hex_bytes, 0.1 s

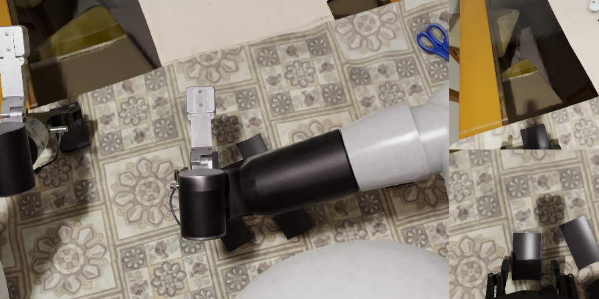R -31 1030 289, -1 91 42, 100 -1 3, 59. L -285 981 375, -6 82 57, 100 0 9, 69. Camera 1080, 0 95 30, 100 0 0

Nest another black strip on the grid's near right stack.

7FD8017FB7FE7FE808214800800800800800800025
